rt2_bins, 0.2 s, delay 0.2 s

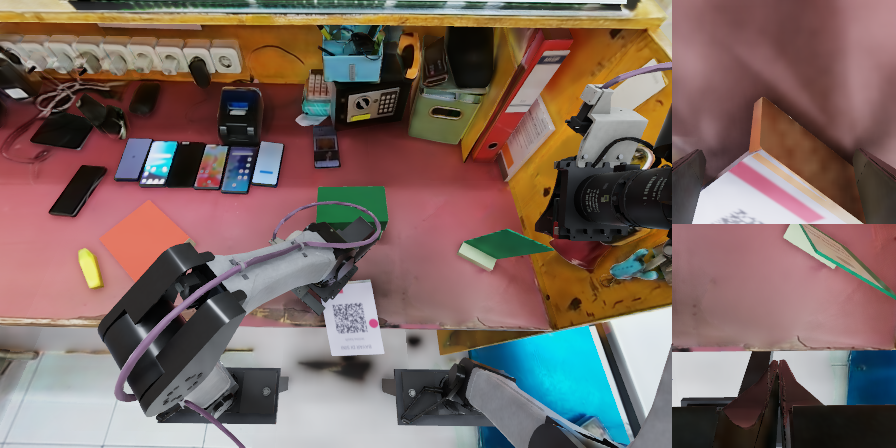R 231 -292 311, 53 0 -85, 0 -100 0, 0. L 201 24 17, 12 16 -98, 77 -64 -1, 79. Camera 31 12 694, 45 0 -89, 1 -100 1

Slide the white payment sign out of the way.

0 128 128 128 128 128 128 255 128 129 128 128 128 128 24
